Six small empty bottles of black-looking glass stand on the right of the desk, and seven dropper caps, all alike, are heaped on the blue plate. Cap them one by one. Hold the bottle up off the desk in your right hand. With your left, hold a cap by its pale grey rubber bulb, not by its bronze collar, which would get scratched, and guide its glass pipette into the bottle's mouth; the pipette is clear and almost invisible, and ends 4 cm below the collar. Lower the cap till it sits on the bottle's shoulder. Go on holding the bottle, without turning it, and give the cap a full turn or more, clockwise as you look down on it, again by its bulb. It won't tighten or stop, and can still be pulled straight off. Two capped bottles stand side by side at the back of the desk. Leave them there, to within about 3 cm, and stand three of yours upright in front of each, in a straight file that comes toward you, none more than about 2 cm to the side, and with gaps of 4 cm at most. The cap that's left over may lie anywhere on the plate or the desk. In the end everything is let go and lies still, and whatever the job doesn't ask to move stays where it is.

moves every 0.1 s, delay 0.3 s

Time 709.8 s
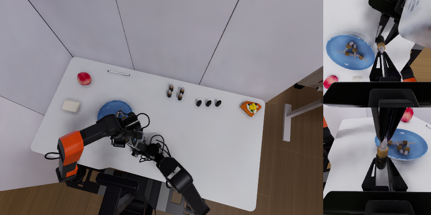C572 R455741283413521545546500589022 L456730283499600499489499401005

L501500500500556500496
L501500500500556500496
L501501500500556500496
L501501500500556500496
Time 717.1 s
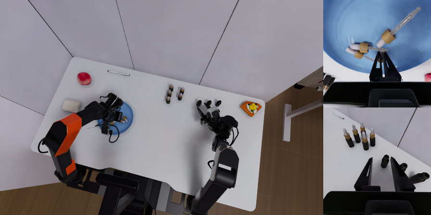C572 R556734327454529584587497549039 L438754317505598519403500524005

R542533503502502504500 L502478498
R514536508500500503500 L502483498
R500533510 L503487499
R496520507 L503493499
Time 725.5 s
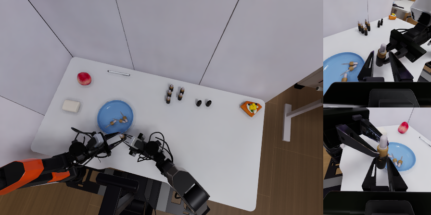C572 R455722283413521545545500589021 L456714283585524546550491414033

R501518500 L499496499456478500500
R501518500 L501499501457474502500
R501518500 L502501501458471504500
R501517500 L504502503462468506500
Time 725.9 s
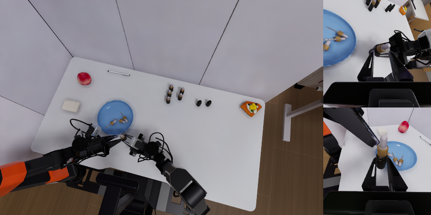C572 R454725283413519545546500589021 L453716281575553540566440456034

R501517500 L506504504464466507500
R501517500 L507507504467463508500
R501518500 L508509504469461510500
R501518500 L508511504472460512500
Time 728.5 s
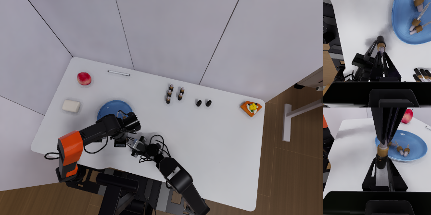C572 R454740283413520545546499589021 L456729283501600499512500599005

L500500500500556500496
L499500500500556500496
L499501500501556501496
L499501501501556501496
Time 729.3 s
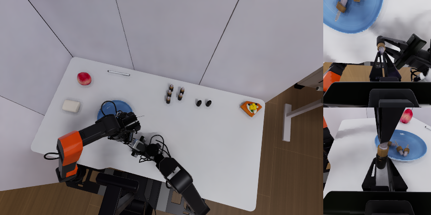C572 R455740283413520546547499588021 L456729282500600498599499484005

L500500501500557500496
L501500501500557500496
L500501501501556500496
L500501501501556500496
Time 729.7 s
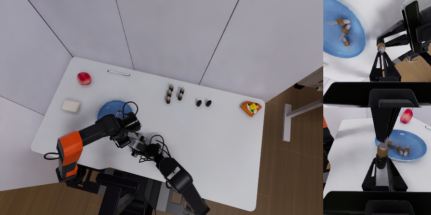C572 R455740283413520546547499589021 L456729282499600498542499409005

L501501501500556500496
L501501500500556500496
L500501500500555500496
L500501500500556501496
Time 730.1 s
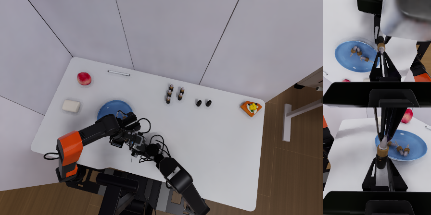C572 R455740283413520546546499589021 L456729283499600499468499405005

L501501501500556500496
L501501500500556500496
L500501500500556501496
L500501500500556501496
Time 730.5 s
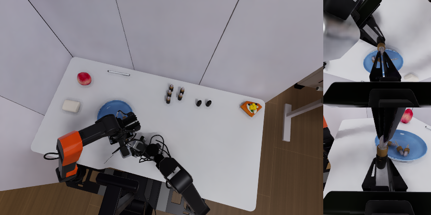C572 R455740283413520546546499589021 L456729283500600500404500473005

L501501500500556500496
L500500500500531500518
L500500500500507500518
L500500500500476500512
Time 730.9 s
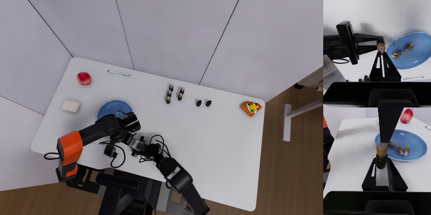C572 R455740283413520546546499589022 L456729283500600500417500555005

L500501500500452501500
L499501500500446501500
L499500500500446500500
L500501500500446500500
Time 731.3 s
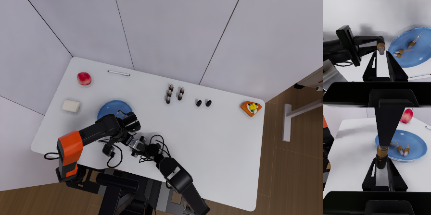C572 R455740283413520546546499589022 L456729283500600500412500547021

L500501500500446501500
L500501500500470501479
L500501500500494500479
L500501500500500500492
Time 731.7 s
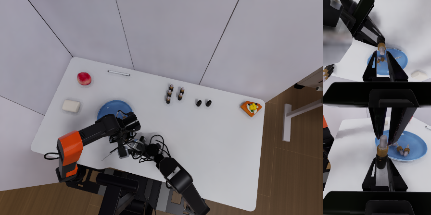C572 R455740283413520546546499589022 L456729283500600500406500465021

hold
hold
hold
L500501500500525500496
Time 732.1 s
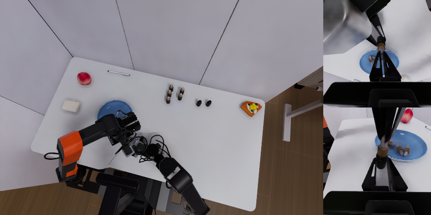C572 R455740283413520546546499589022 L456729283500600500413499450005

L500501500500549500496
L500501500500555500496
L500501500500554500496
L500501500501554500496
L500501500501555500496
L500500500500531501523
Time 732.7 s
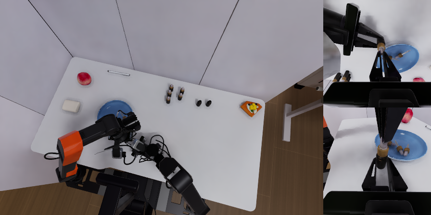C572 R455740283413520546547500589022 L456729283500600500400500506005

L500499500500506501523
R500502500 L500494500500500500516
R500505500 L500489500
R512505510500504500490 L498491505501494500500
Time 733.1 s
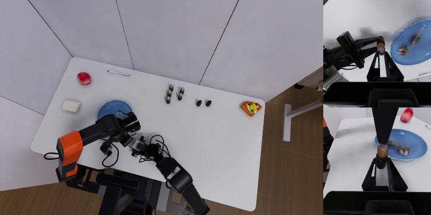C572 R455741283413521546547500588022 L456729283500600500427500568011

R525505520499508500490 L496497510501487500500
R544502536499515500490 L492503517500469500500
R557501546499519500490 L490506523500454499500
R567499549499521500490 L488508524500448499500
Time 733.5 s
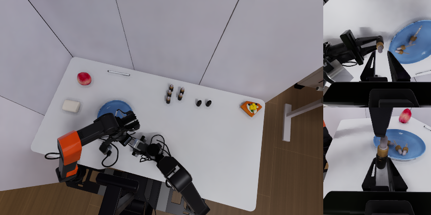C572 R457741285414520548549499587022 L455726284501600500423500564027

R570498548500522500490 L487509521499446499500
R572499545500523500490 L486509520499446499500
R573500543500522500490 L486509519499446499500
R573502543500521500490 L486510518499446499500
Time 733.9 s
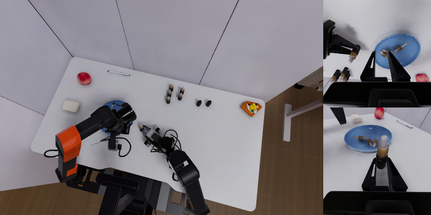C572 R477742301428520566567500574022 L452729292501600501400501501027

R573504544500521500490 L486510517499447498500
R568511544499518500490 L485511516499446498500
R562515545499516501490 L484512516499446498500
R543518537499511501490 L484513515499447498500
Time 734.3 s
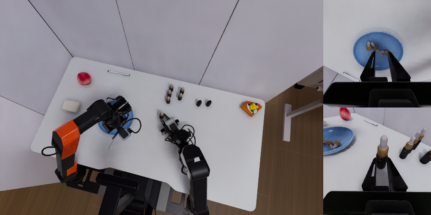C572 R504741318449519583585499553022 L447732300502600501431503428027

R525520527499506500490 L483513514498447498500
R510518514 L484514512498449498500
R504514507 L484516511498452498500
R502508502 L489514506499469499500
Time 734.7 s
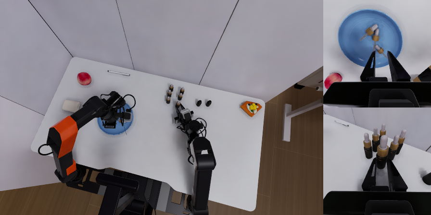C572 R523745333464518592593499537021 L442737306504600503505502400027

R502502502 L493510503499484500500
R502501501 L497505501499494500500
R502500501 L498502500
hold
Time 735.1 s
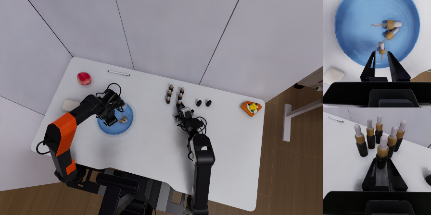C572 R525749335465520592593499536022 L437743310505600503558500419027

hold
hold
hold
hold
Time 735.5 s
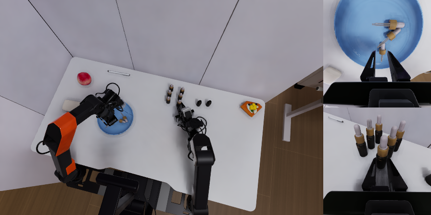C572 R525749335465520592593499536022 L436743311504600503561500421027

R500500500500500500519 L500510498500501500500
R500501500500500500519 L500519497501503500500
R504498490498500500516 L500523496
R509496479 L500523497
R529489465496498499500 L500517499
R547484456495497498500 L500511499
R568477466497498499500 L502505498499501500488
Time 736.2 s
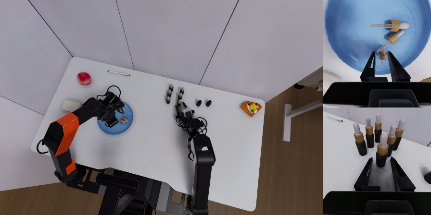C572 R525750335465521592594500535040 L436749310505600504560500420027

R577475478500497500500 L503502496500501500488
R584477493504498500500 L502501496500501500493
R586481503506499501500 L502500497
R565496514505500501500 L501500499500500501485
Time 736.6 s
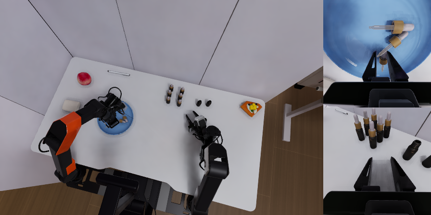C572 R542746319457528586590502544040 L436754310505600503560500420019

R544511520503501501500 L501500499500500500485
R516521519 L502499499500500500494
R503523517
R497515510 L501496500
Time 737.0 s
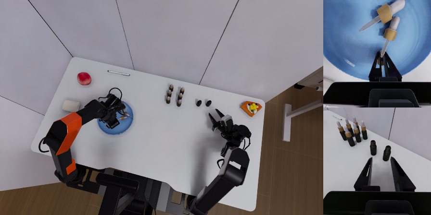C572 R569739322454520586588498547040 L437754309505600503559499420006

R496507504 L500494500
R497502501 L499487501
R498500501 L499482502
R498499501 L499478503
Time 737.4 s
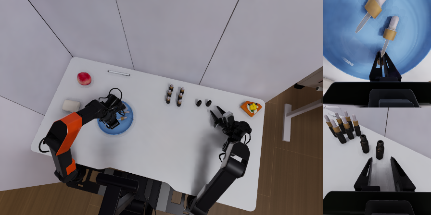C572 R572745326453521586588500548040 L437754309504600502559499419005

R498499501 L499479503
R498500500 L499483503
L499487503
L499493503
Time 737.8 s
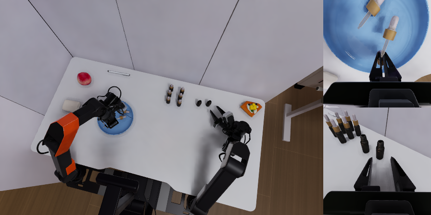C572 R572745327453520586588500548040 L436748308504600502559499419005

L499497502
L499499502
L499499502
L499499502
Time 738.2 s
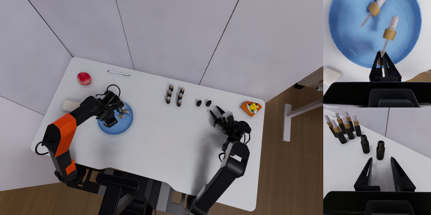C572 R571745327453520586588500548040 L436744309505600502559499419005

L499499502
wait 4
R495504508
R491507516
R487510520
R488511520
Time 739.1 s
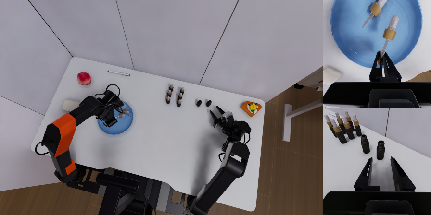C572 R571745327453520586588500548040 L436744309505600502559499419005

R491509515500499500492
R494507510500499500492
R497504505500500500463
R499502503500500500467
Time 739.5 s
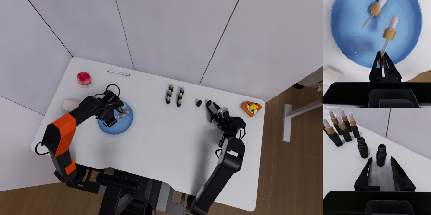C572 R567748334453520586588500548038 L436744309505600502559499419005

R500500501500500500479 L505496501503501498496
R501500501500500500479 L510493502507502495496
R502486499500500500479 L519486502512502490496
R504472498 L525481499515503487496
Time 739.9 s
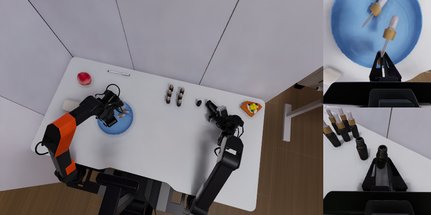C572 R566749335453520586588500548021 L436744309505600503559499419005

R499449495501499499490 L531472497518504483496
R493432493503498498490 L534465494519505480496
R469432493504495498490 L532460490519505479496
R447441495504492497490 L529459487518504478496
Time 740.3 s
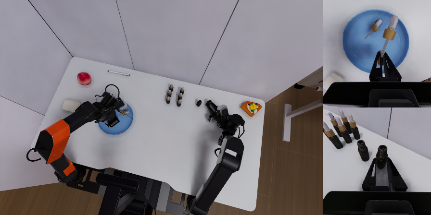C572 R566746335453523585588503548021 L444737312520596521558505418005

R426457494503489498490 L524457483517504478496
R419467493502488499490 L521457480515505478496
R416476487501488499490 L516456477514505477496
R417480483501488499490 L512456475513505477496
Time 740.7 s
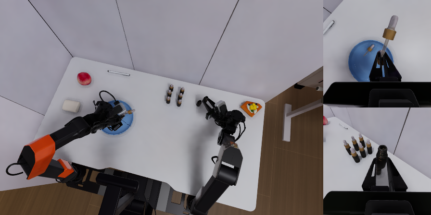C572 R553726333448522582584501554021 L457721310548577542556511418005

R417482476501487500490 L506456472512505478496
R419482472501487500490 L503456472511505478496
R421483466501488500490 L498457470510506477496
R423483461501488500490 L494459469509506477496
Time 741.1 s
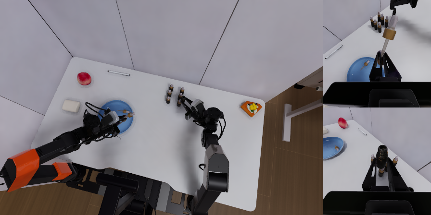C572 R527719330438523575577500563021 L462705303568552551555510417005

R425484455501487501490 L488464468508506477496
R428484452501487501490 L485467467507506478496
R432485447501487501490 L488481476504505485496
R435484443501487501490 L492492485502503491496
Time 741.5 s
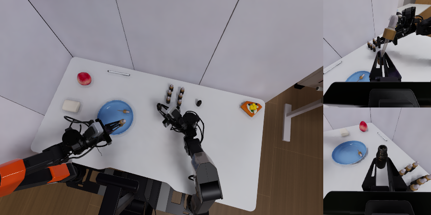C572 R494713317427523565566500575021 L461685292584515552552505415005

R441484441501487501490 L497501493501502497496
R445484441501488501490 L500504495
R460486457501492501490 L500502497
R473489471501494501490 L500501498
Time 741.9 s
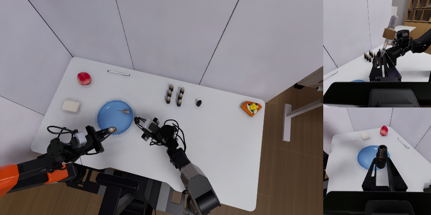C572 R469709298418522553554500584021 L457677284587495548548501413005

R488494488 L501501498
R496496495 L501501498
R500498499 L501501498
R500498500 L501501498
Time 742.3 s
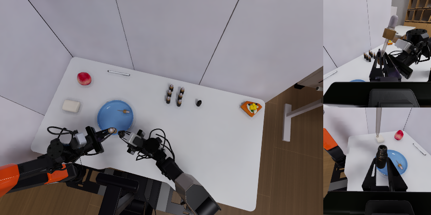C572 R455705284413521545546500589021 L457677284588495548548501412005

R500498500
hold
hold
hold
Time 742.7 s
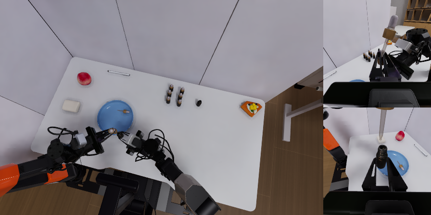C572 R455705283413521545546500589021 L457677283588495547547501412005

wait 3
L503502502
L506504503
L505508502
L503511501
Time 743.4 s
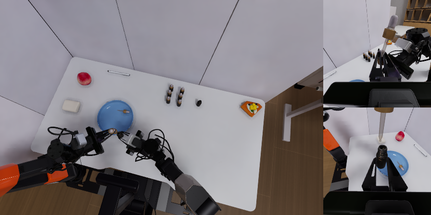C572 R455704283413520545546500589021 L457677283588495547547501412005

L501507501
L500504501
hold
hold
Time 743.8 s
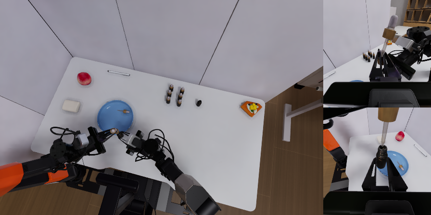C572 R455704283413520545546500589021 L458679284588494547547501412005

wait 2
L498504501500500496496
L495509501501500491496
L496521501501499495496
L499530502
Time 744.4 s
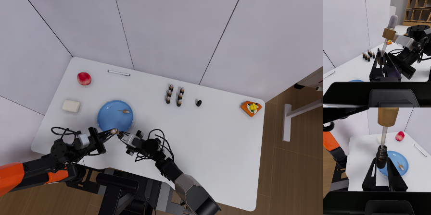C572 R455704283413520545546500589021 L458680283588493547547500412005

L501527501
L501523501
L500518501
L500515501
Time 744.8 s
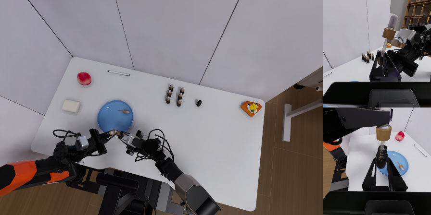C572 R455704283413520545546500589021 L457685283587486547547498412005

L500510501
L500506501
L500502501499500500530
L500502501499500501530
